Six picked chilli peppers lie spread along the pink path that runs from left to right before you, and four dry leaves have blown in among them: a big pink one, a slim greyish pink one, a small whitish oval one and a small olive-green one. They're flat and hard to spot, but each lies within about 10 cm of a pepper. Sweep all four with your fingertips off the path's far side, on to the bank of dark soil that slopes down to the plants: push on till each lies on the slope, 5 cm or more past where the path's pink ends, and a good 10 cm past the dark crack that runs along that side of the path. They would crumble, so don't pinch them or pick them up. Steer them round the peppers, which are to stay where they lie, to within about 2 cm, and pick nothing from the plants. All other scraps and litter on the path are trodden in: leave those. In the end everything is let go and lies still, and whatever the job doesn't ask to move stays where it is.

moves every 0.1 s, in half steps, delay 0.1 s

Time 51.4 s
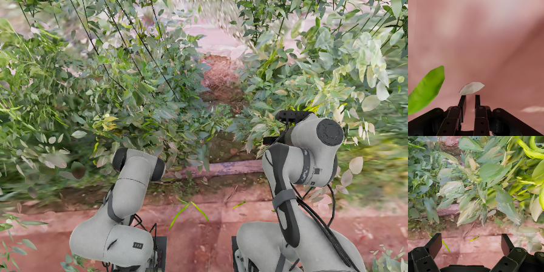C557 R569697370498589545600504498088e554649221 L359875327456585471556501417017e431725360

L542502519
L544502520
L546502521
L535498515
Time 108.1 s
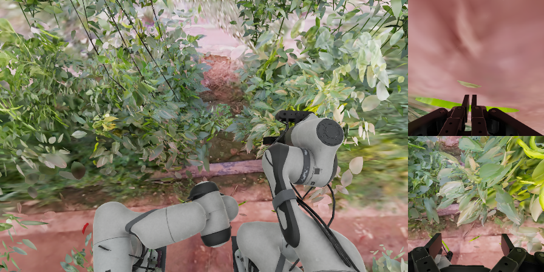C557 R569697370498589545600504498088e554649221 L472874342437574522467500406007e503710307

L497512501
L497512501
L497510501
L499508502
L499504502
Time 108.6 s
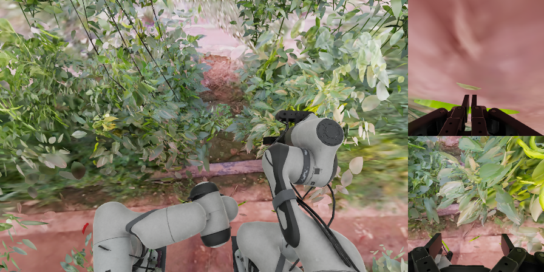C557 R569697370498589545600504498088e554649221 L472875342437574522466500406007e503711307

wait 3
L503502499
L504502500
L508502498
L511502497
L515502495
L518502494
L521502492
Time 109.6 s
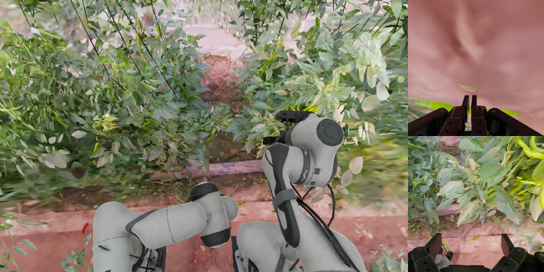C557 R569697370498589545600504498088e554649221 L473875342437574523467500406007e503712307

L524502489
L525502487
L525502487
L526502485
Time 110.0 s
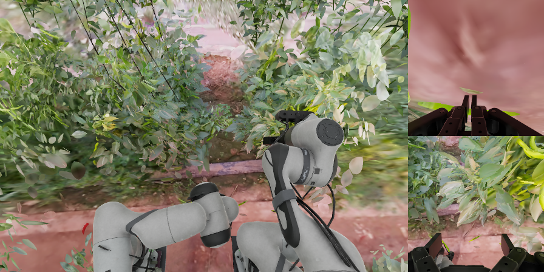C557 R569697370498589545600504498088e554649221 L475875341436574523467500406007e503712306

L527502486
L527502486
L530502486
L528502485
